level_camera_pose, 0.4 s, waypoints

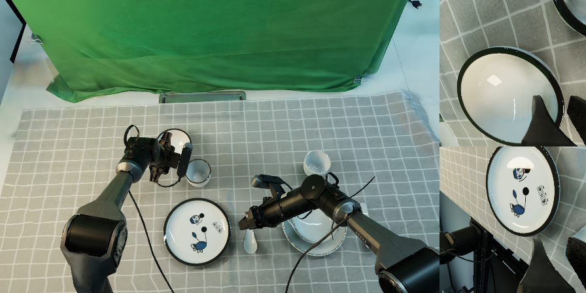R 53 868 203, -68 72 -16, 70 69 17, 28. L -175 924 406, 9 95 29, -28 30 -91, 30. Camera 971, -2 90 44, 100 2 0
R513717301432572484570569517028 L456731351509595529472530409030

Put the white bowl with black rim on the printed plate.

R513717301432572484570569517029 L456731351509595530472531409000
